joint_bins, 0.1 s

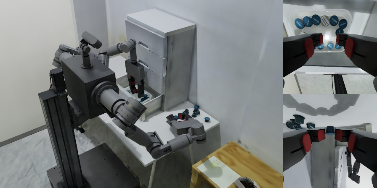R joints 128 -85 102 60 64 -84 -78, 562 -176 66, 37 86 -35, -92 40 0, 12. L joints -147 -95 144 -83 -44 115 -69, 480 194 94, 7 -3 -100, 2 -100 3, 65. Camera -550 -1267 1316, 49 67 -56, 81 -59 0

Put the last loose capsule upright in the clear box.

128 128 128 128 128 128 128 9 122 129 125 119 124 137 123 254
